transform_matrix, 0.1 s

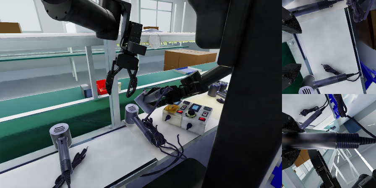R 126 197 190, 10 99 5, 56 -10 82, 33. L 152 327 236, -1 31 -95, 27 92 30, 66. Camera -324 531 459, 77 -50 -40, -55 -84 0
right matrix: -0.823 0.559 0.096 0.126 0.050 -0.096 0.994 0.197 0.565 0.823 0.051 0.190; gripper: 0.033
left matrix: -0.962 0.272 -0.014 0.152 0.254 0.916 0.311 0.327 0.097 0.295 -0.950 0.236; gripper: 0.066

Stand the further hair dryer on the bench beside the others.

right matrix: -0.839 0.541 0.059 0.113 0.015 -0.085 0.996 0.214 0.544 0.837 0.063 0.186; gripper: 0.000
left matrix: -0.970 0.233 -0.065 0.149 0.211 0.948 0.239 0.299 0.118 0.218 -0.969 0.256
